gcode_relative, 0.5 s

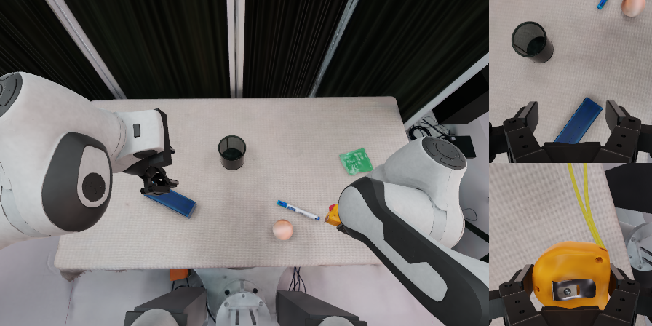R 330 -240 159, -14 11 -98, -94 29 16, 65. L 387 190 310, 14 -29 -95, -97 -23 -7, 64. Camera 199 35 847, 36 -1 -93, 4 -100 3

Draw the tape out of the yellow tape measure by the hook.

T1 G91 G1 X30.3 Y57.4 Z7.4 A4.4 B8.4 C-9.2 S24.4
T2 G91 G1 X17.0 Y-21.9 Z-4.2 A-7.6 B-1.6 C5.4 S53.2
